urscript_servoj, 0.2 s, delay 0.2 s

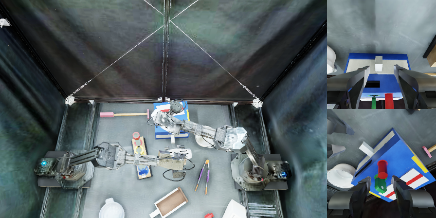R joints -18 32 -33 -17 97 113, 201 -23 179, 25 -21 -94, 66 75 0, 37. L joints -1 44 -32 33 85 75, 108 -54 97, 54 8 -84, -13 99 1, 42. Camera -223 13 1228, 44 -1 -90, 1 -100 2
servoj([-0.3117, 0.5595, -0.5723, -0.2974, 1.7010, 1.9755]) # right
rq_move(100) # right
servoj([-0.0239, 0.7694, -0.5518, 0.5708, 1.4875, 1.3171]) # left
rq_move(77) # left

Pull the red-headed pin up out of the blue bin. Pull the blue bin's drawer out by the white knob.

servoj([-0.3144, 0.5665, -0.5897, -0.3050, 1.7058, 1.9700]) # right
rq_move(105) # right
servoj([0.0097, 0.7635, -0.5088, 0.6125, 1.4322, 1.3561]) # left
rq_move(79) # left
